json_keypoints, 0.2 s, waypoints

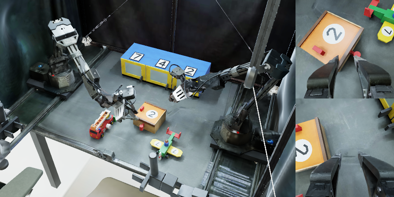R 53 -147 102, 17 64 -75, 94 -34 -8, 28. L -114 -33 90, 40 -63 -67, -88 -47 -9, 27. Camera -963 -468 1076, 67 30 -68, 41 -91 0
{"right": {"points": [32.4, -224.6, 191.8, 30.5, -139.3, 104.0, 75.5, -155.7, 100.3]}, "left": {"points": [-162.3, 42.4, 169.9, -134.5, -43.5, 87.6, -93.6, -21.7, 91.8]}}

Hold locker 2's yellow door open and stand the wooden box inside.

{"right": {"points": [38.4, -206.2, 198.9, 47.8, -126.1, 107.0, 88.8, -150.5, 102.3]}, "left": {"points": [-189.7, 42.3, 148.4, -145.3, -48.3, 79.3, -108.1, -21.5, 83.5]}}
